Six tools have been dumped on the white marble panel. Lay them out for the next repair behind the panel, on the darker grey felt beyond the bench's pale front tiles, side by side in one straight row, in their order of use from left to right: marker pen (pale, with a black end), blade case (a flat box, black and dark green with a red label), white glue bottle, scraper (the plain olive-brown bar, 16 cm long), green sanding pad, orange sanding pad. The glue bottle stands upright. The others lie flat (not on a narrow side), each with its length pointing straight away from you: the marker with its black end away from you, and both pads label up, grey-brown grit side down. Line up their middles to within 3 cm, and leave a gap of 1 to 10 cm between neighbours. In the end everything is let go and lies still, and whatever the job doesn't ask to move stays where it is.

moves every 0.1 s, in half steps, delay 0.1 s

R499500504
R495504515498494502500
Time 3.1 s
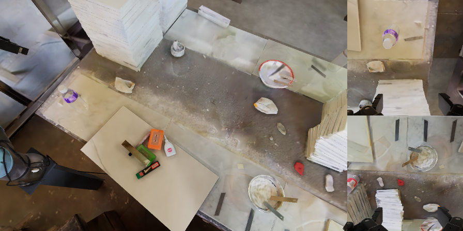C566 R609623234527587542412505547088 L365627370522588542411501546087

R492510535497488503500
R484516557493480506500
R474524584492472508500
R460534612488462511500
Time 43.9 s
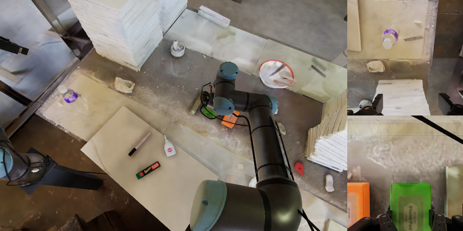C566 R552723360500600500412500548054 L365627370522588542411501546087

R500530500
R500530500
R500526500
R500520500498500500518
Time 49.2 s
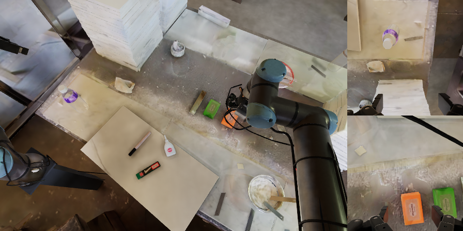C566 R572687331500600500420500560072 L365627370522588542411501546087

R554386287500524500500
R547392264500526500500
R533418310500520500500
R521434313498520500500
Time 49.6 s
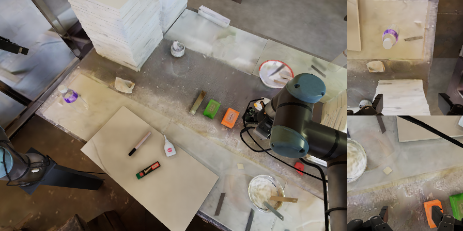C566 R579672306500600500427500568072 L365627370522588542411501546087

R510450329498518500500
R503460343498516500500
R500472375500514500500
R499484414500510500500
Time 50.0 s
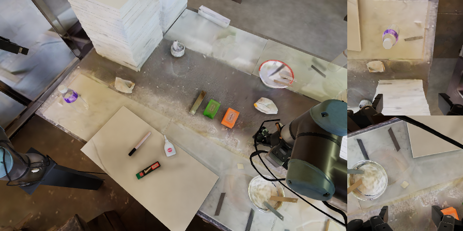C566 R581665286500600500432500573072 L365627370522588542411501546087

R499492449
R500498473
R499500488
R501500496
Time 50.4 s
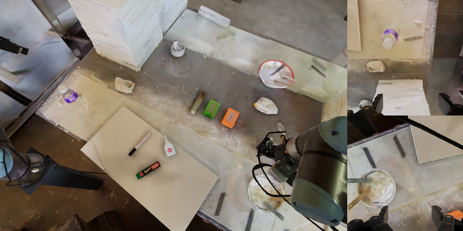C566 R581663277500600500435500576072 L365627370522588542411501546087

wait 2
R501502504
R499502504
R499502506
R499502506
R499502506
R499502506
R499502506
R499502504
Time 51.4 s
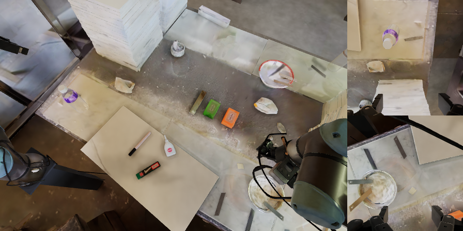C566 R581663276500600500435500576072 L365627370522588542411501546087

R501500504 L508502500498500498500
L533510503493498495500
L575520505485496489500
L625534506474492483500
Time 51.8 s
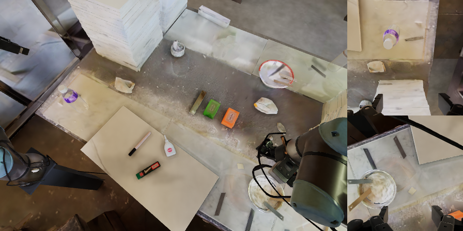C566 R581663277500600500435500576072 L366628370523588541411502546087

L675552503463490480500
L723572496451486476500
L763592483441482475500
L714576484450484481500
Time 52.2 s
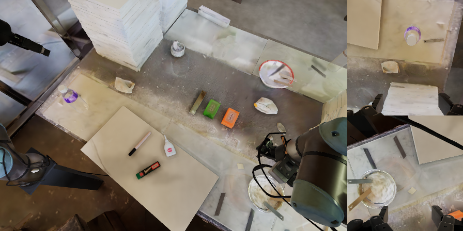C566 R581663277500600500435500576072 L384634371528591529410515541087

L735592467443480482500
L755612448435476486500
L707592453446482490500
L733616433437478492500
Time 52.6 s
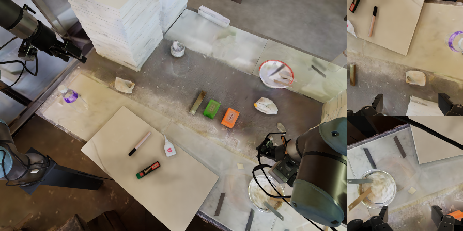C566 R581663277500600500435500576072 L413645368534593510409531528087

L750638408430474498500
L702614421442478499500
L719636397433476505500
L656602421452482505500
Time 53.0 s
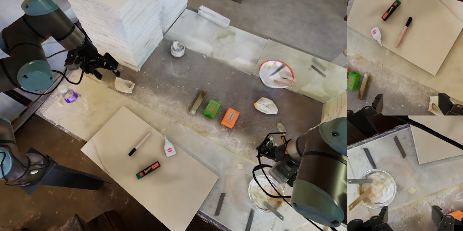C566 R581663277500600500435500576072 L441659359537592488408538510087

L675626394443478511500
L686650371434476517500
L649624390446480514500
L655644370441478520500
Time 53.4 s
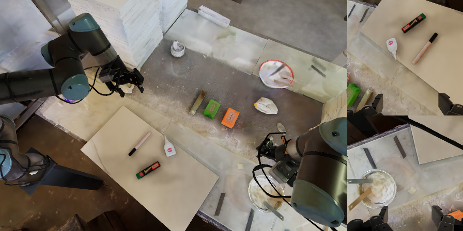C566 R581663277500600500435500576072 L462674347535589470406535493087

L648652358438478526500
L613622384452482521500
L609630375450482526500
L597628375453482527500
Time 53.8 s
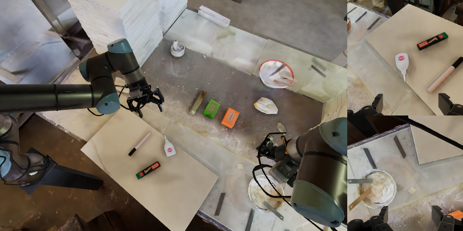C566 R581663277500600500435500576072 L479691332531582452405523477087

L587626376455484529500
L573614387459486526500
L551588410470490521500
L534560441479494515500
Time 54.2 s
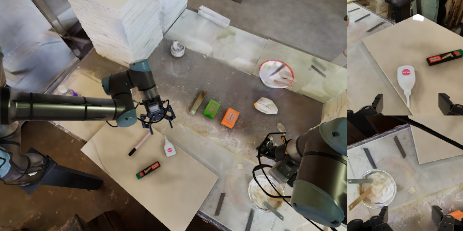C566 R581663277500600500435500576072 L490705318526575439405507468087

L519534465488496509500
L510518481493498504500
L506508490
L503504495
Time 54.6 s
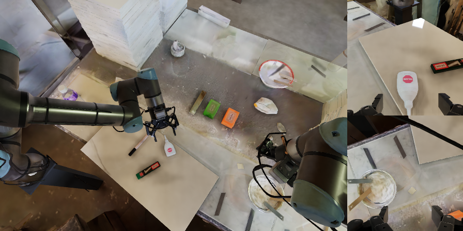C566 R581663277500600500435500576072 L493711312524572435406500466087

L501502496
hold
hold
hold
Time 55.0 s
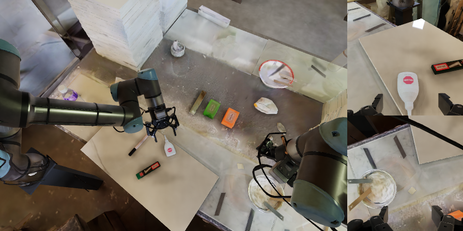C566 R581663277500600500435500576072 L493711312524572434406500466087

hold
L506508492500498502480
L511512485502498502480
L514520478502498502480
L515528474
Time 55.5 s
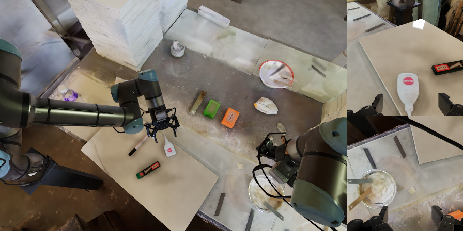C566 R581663277500600500435500576072 L494712311524572435406500465084

L512530473500500500486
L511528475
L508524480
L506520482
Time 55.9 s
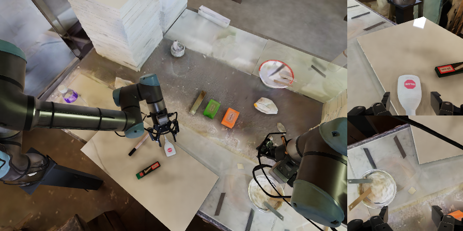C566 R581663277500600500435500576072 L495715308524572435406500465067

L507518484
L507518484
L505516485
L505516485
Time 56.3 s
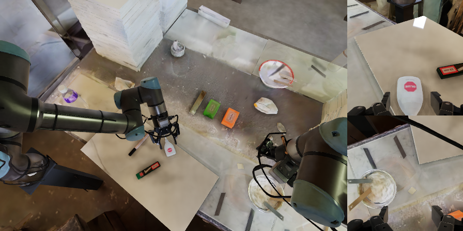C566 R581663277500600500435500576072 L496717306524572435406500465067

L505516487
L505516487
L505516487
L504512491
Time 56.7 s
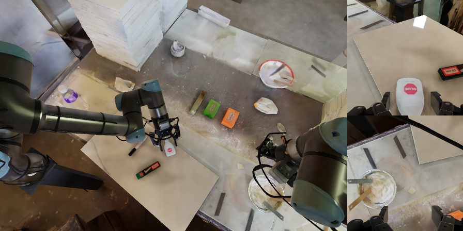C566 R581663277500600500435500576072 L496719304524572435406500465067

L503510493
L502506498502500500460
L502504498502500500460
L502502500502500500460
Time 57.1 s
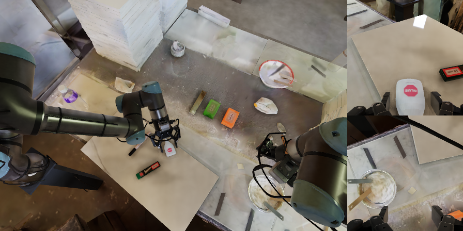C566 R581663277500600500435500576072 L497720303524572435406500465067

hold
L500500502500500500460
L500500502500500500460
L500500502500500500460
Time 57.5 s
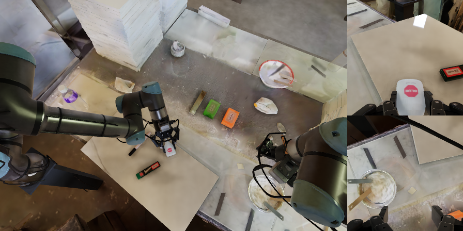C566 R581663277500600500435500576072 L497721303524572435406500465046

L500500502500500500460
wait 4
L500488502
L500476500
L500464500
L500452500
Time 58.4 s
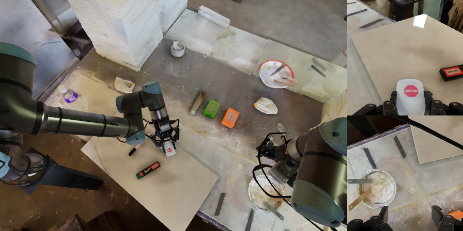C566 R581663277500600500435500576072 L497720303524572435406500465046

L504456507513490495490
L506462515526482490490
L507468521538474485490
L507472523545468482490
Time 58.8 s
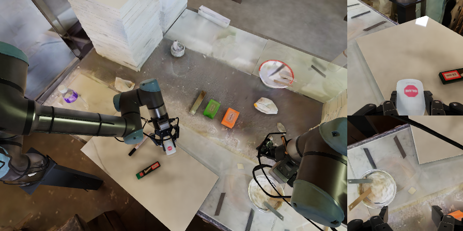C566 R581663277500600500435500576072 L497716304527575439407503462046

L508474525551466480490
L508474527553464480490
L508474527553464480490
L509472529553464480490
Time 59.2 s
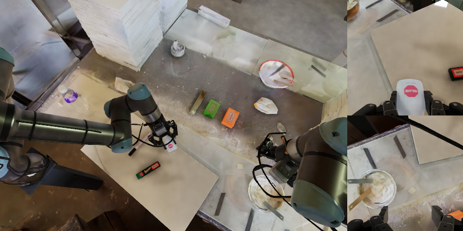C566 R581663277500600500435500576072 L498713307539583460414518452046

L507476521552496476490
L505482513553528473490
L502486508559566472490
L500490502566594473490
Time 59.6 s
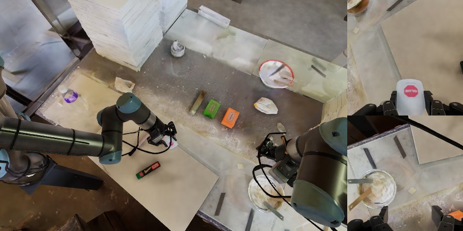C566 R581663277500600500435500576072 L499711310549585480418536455046

L500492500570612474490
L500494498574622475490
L500496498576626474490
L501496496576628474490
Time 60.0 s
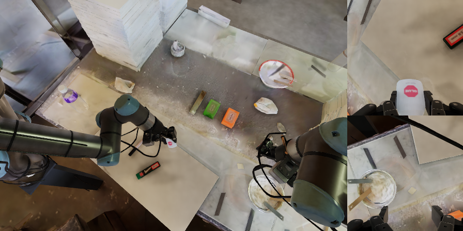C566 R581663277500600500435500576072 L499711310550585483414551505046

L501496496572620475490
L501494496566614477490
L502494498549584483490
L502494498532556489490
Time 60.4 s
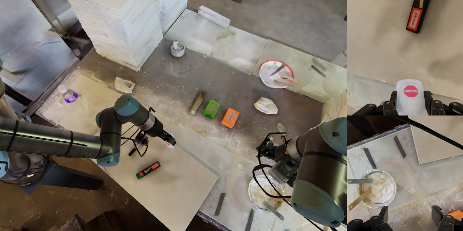C566 R581663277500600500435500576072 L499711310550585483436549560046

L502494498517532492490
L502494498507516496490
L502496498503506497490
L502496500
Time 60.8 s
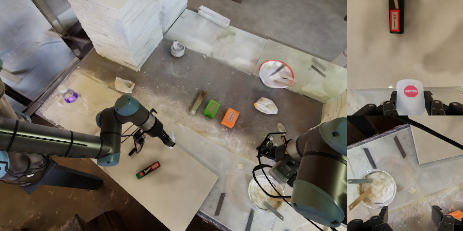C566 R581663277500600500435500576072 L499711310550585483450544575046

hold
L500496498
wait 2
L500496498
L502496498
L502496498
L502496498
L502496498
L514500527507500496490
L547508606526500488490
L582518717554498477490
L575520704551496480490
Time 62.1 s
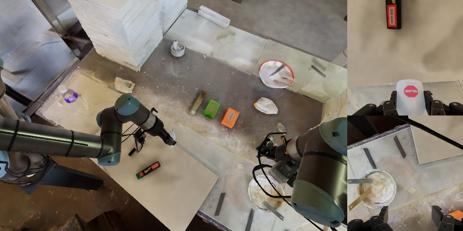C566 R581663277500600500435500576072 L501710314552584486452542577046

L582528789571492478490
L558522727554494486490
L549526786569490486490
L530520721552492492490
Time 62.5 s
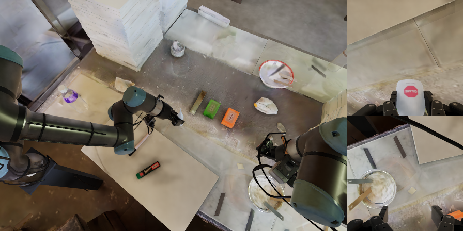C566 R581663277500600500435500576072 L511713343560580508453526584046

L518522748558488495490
L506518716551488497490
L500514664539492499490
L496510608525494501490
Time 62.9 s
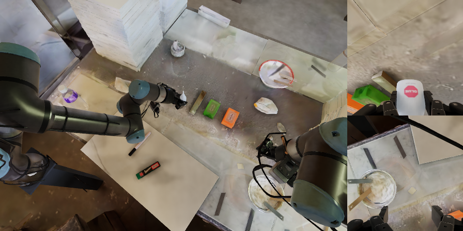C566 R581663277500600500435500576072 L514715372561574529450507586046

L495508561515496501490
L497506531506498501490
L497506515
L498504509
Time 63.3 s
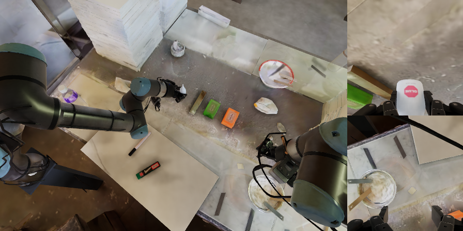C566 R581663277500600500435500576072 L514716381561571536449500586046

L499504504
L499504504
L499504504
L499504504
L498504502
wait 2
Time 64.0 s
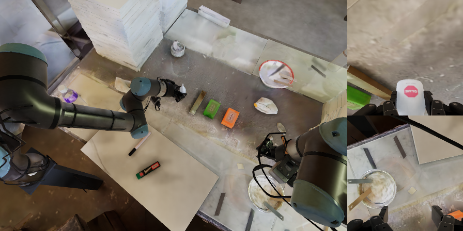C566 R581663277500600500435500576072 L513716382560571536448500586046

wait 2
L500512500
L500524500
L500534500
L500532500
L500526500
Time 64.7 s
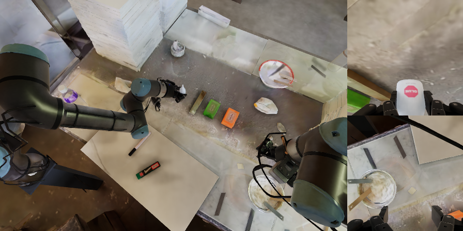C566 R581663277500600500435500576072 L513718382560571536448500586046

L500518498500500500518
L500510498500500500518
L500506498500500500518
L500504498500500500518
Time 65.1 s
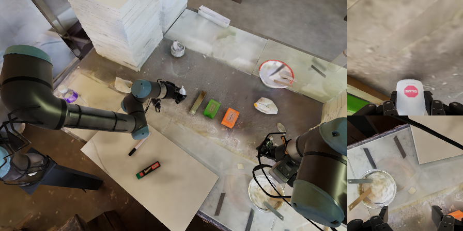C566 R581663277500600500435500576072 L514721382560571536448500586046

L500502498500500500518
L500502500500500500507
hold
hold
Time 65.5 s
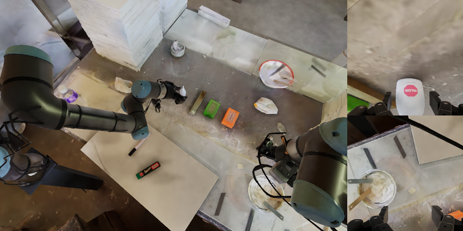C566 R581663277500600500435500576072 L513721382560571536448500586064

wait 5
L497488497
L492476494
L488466492
L486458491
L484458483492500512500
L484462477485500526500
L483466471478500538500
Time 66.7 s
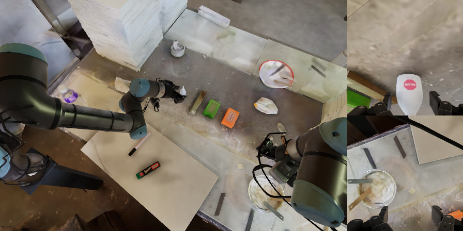C566 R581663277500600500435500576072 L512717381559572536448500586064

L484466467473500545500
L484466465470500548484
L483466463468500550484
L487472470476500538485
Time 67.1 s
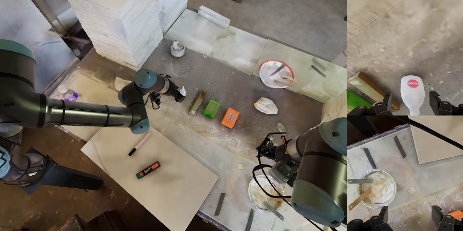C566 R581663277500600500435500576072 L510714378546585528448500586064

L489480480483500526490
L493486489491500514491
L497490495495500507500
L498492498
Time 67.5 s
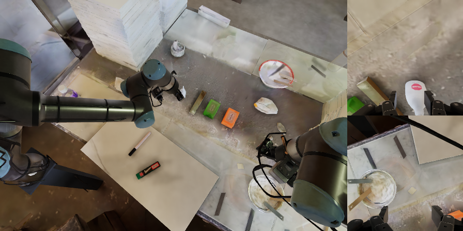C566 R581663277500600500435500576072 L509712375534592520448500586048

L498494500
L500494500
L500494500
L500494500
